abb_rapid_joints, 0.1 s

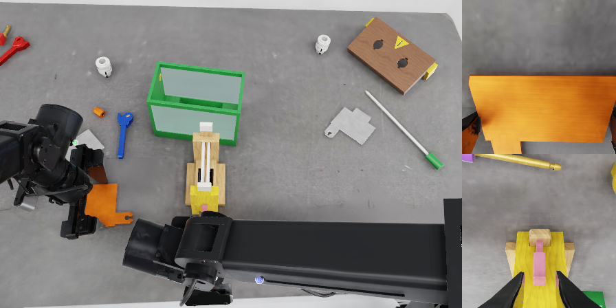R joints 74 104 73 -50 34 -107, 191 7 82, 52 -3 -85, 4 100 -1, 19. L joints -12 93 51 -43 15 -105, 259 199 14, 1 -26 -97, 100 2 0, 85. Camera 1 4 704, 46 -7 -89, -4 -100 5
T_ROB_R: MoveAbsJ [74.1,103.6,73.1,-50.2,33.7,-106.9], vmax, fine, tool0;
T_ROB_R: g_MoveTo 19.2;
T_ROB_L: MoveAbsJ [-11.7,93.1,51.2,-42.9,14.9,-104.6], vmax, fine, tool0;
T_ROB_L: g_MoveTo 84.8;

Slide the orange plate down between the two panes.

T_ROB_R: MoveAbsJ [72.1,97.8,75.9,-52.9,28.2,-112.5], vmax, fine, tool0;
T_ROB_L: MoveAbsJ [-10.7,89.1,53.3,-47.6,19.3,-104.7], vmax, fine, tool0;
T_ROB_L: g_MoveTo 43.9;
